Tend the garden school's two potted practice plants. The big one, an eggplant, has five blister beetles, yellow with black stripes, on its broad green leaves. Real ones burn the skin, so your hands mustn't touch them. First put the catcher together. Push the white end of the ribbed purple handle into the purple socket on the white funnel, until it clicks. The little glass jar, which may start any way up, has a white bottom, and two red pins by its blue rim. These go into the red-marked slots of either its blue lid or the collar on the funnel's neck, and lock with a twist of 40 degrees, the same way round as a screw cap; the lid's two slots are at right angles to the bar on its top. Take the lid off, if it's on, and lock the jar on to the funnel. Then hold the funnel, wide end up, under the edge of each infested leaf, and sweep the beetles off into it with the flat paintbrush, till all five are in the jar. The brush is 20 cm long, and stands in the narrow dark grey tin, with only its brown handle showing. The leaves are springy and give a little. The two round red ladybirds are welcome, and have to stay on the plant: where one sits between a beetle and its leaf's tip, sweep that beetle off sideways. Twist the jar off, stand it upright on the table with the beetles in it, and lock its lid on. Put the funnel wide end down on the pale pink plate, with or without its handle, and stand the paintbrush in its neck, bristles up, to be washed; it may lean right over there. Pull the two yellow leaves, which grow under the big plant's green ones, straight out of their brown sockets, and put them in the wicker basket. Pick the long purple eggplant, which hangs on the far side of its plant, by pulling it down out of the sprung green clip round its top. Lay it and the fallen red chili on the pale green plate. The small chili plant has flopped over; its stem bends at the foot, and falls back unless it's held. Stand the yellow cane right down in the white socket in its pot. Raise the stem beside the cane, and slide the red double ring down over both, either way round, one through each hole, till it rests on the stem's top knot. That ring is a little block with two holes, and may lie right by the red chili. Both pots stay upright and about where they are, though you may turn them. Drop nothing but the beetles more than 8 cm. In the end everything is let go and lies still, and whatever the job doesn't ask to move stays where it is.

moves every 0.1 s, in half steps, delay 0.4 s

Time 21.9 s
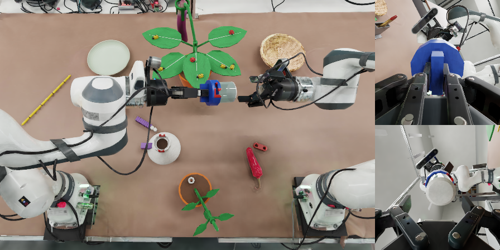C570 R536660336404477486480596479086e633592267 L509654332596523514527415454015e366592260

hold
R496498500
R492498498
R480494496
R470494494
R460492492
